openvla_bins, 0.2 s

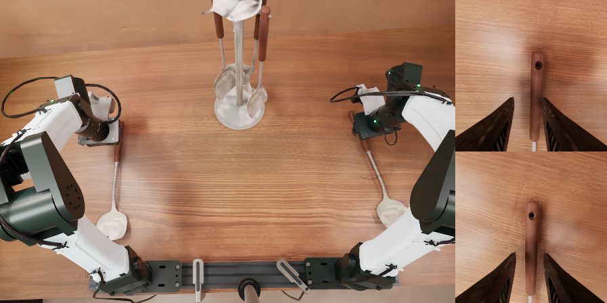R 371 -60 807, 0 16 99, 97 -23 4, 38. L -326 -39 823, 1 16 99, 100 -5 0, 37. Camera 786, -4 -33 -94

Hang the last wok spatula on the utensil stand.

128 129 128 128 128 128 106 128 129 128 128 128 128 106
